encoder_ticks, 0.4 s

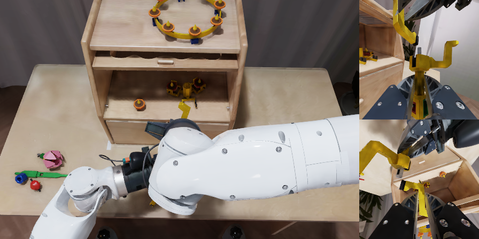R joints 30 -55 -22 -131 -20 30 76, 420 -54 304, 68 -3 -73, 26 94 20, 13. L joints 92 -68 -69 -106 -25 16 -46, 372 -63 191, 30 -95 -7, -93 -31 20, 18. Camera 94 -45 861, 52 -1 -85, -1 -100 0
2389,1419,1802,558,1816,2389,2913,13,3094,1274,1263,844,1761,2229,1526,18

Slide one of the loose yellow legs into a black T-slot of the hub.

2426,1355,1763,563,1847,2426,2886,0,3094,1274,1263,844,1761,2229,1526,0
